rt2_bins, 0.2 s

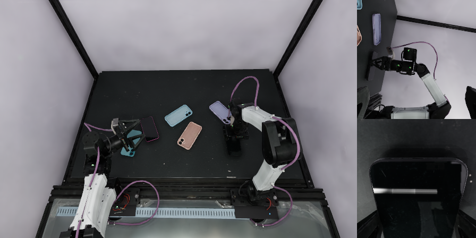R 280 -246 23, -4 2 -100, 3 -100 -2, 71. L 221 184 233, 57 -82 -4, 15 5 99, 93. Camera -156 -1 940, 52 3 -86, 1 -100 -3

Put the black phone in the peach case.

0 138 147 148 126 128 111 174 128 128 128 128 128 128 0
